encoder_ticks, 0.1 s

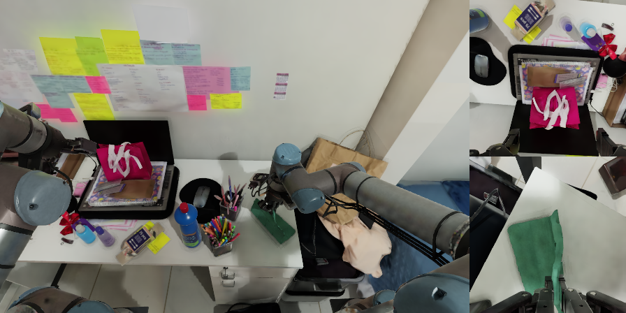R joints 108 -92 123 -120 -89 -7, 357 -127 127, -1 2 -100, -42 91 2, 9. L joints 73 -126 111 -103 -81 -16, 377 453 434, 50 1 -87, -4 100 -1, 88. Camera -97 45 947, 66 -4 -75, -4 -100 2
3273,1002,3448,680,1037,1971,9,2878,613,3310,875,1126,1862,88

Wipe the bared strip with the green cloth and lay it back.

3273,1075,3350,703,1041,1996,0,2878,613,3310,875,1126,1862,88
